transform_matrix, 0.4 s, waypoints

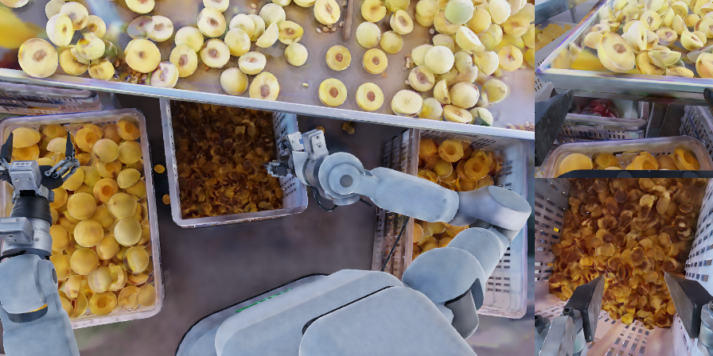R 367 -146 281, 38 21 -90, 3 -98 -22, 52. L 540 320 534, 92 -29 -28, -30 -95 0, 101. Camera 210 131 1455, 10 -20 -97, -36 -92 16
right matrix: 0.926 0.027 0.376 0.367 -0.057 -0.975 0.213 -0.146 0.372 -0.219 -0.902 0.281; gripper: 0.052
left matrix: 0.267 -0.301 0.916 0.540 -0.087 -0.954 -0.288 0.320 0.960 -0.003 -0.281 0.534; gripper: 0.101

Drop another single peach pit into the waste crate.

right matrix: 0.872 -0.085 0.481 0.343 -0.145 -0.986 0.088 -0.233 0.467 -0.147 -0.872 0.311
